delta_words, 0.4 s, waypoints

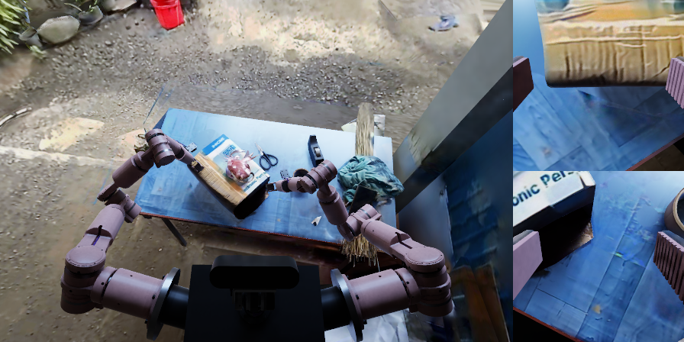R 93 1072 551, -18 87 46, 96 6 27, 70. L -247 1052 643, 19 94 30, 69 9 -72, 80. Camera 1269, 0 87 50, 100 0 0

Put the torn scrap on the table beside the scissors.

R right 103 down 64 near 61 tipnear 5 cw 23 tipright 1 close 9 L right 0 open 1
